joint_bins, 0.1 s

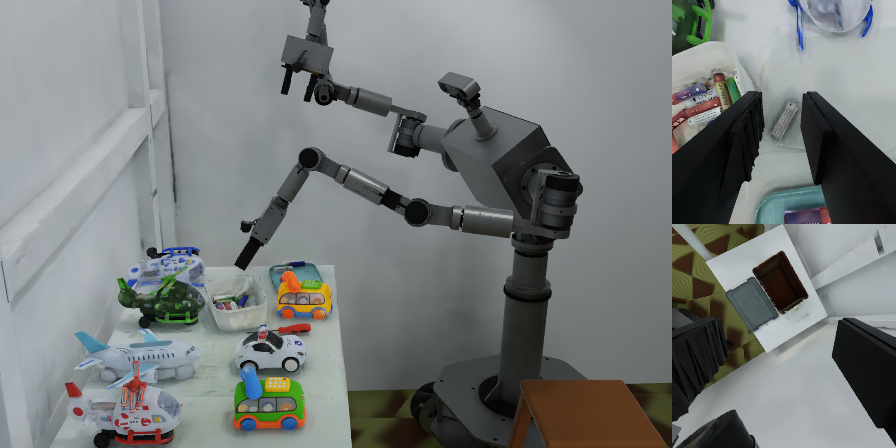R joints 59 54 -120 65 -132 146 -12, 416 -404 373, 31 3 -95, 65 -73 19, 72. L joints -42 96 -74 -20 -2 83 -14, 719 138 78, 57 -4 -82, -31 -94 -16, 27. Camera 1057 1743 766, -32 -88 -34, -94 34 0

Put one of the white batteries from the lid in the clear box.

128 128 128 128 128 128 128 255 127 128 128 130 128 128 129 98
